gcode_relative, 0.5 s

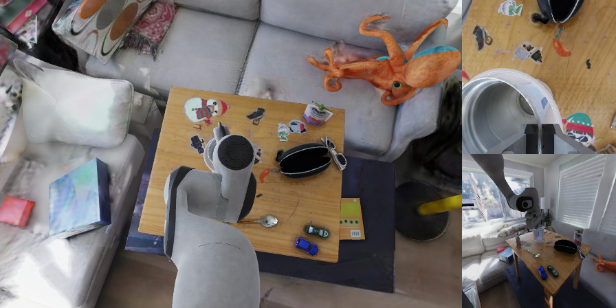R 586 46 152, 18 6 -98, -92 -35 -19, 3. Camera 341 21 1028, 30 2 -95, 8 -100 0

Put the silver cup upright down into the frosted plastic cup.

G91 G1 X0.0 Y0.0 Z0.2 A0.0 B0.0 C0.0 S1.0
